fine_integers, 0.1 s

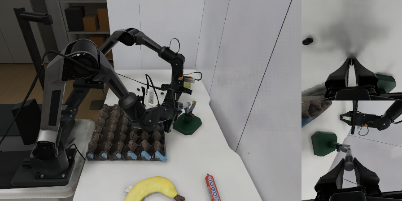R 419 -98 149, 66 69 -31, 7 35 93, 24. L 450 144 20, 2 0 -100, 89 -46 2, 11. Camera 285 -711 598, 3 83 -56, 100 -3 0
41872,-9824,14909,6125,20948,14055,2386,44997,14365,2043,26731,16264,178,1146

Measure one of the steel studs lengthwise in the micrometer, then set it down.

41873,-9823,14910,6121,20948,14053,1712,44578,14320,1387,26831,16413,-38,0
